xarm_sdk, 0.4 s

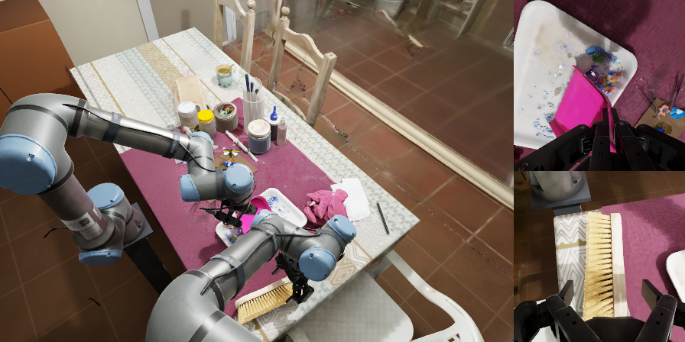R 322 -236 87, -53 10 -84, 18 98 1, 87. L 357 51 118, 9 24 -97, -55 82 15, 6. Camera 79 -459 1082, 35 50 -79, 82 -58 0
right.set_servo_cartesian([321.7, -235.9, 86.9, 179.6, -32.3, 169.7])
right.set_gripper_position(843)
left.set_servo_cartesian([357.2, 51.5, 118.3, 171.2, 11.7, -148.2])
left.set_gripper_position(56)

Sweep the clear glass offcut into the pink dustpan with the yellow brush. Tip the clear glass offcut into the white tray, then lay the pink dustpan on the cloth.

right.set_servo_cartesian([330.9, -245.7, 108.7, 179.7, -32.2, 169.7])
right.set_gripper_position(846)
left.set_servo_cartesian([357.3, 51.5, 118.3, 171.1, 11.7, -148.2])
left.set_gripper_position(0)
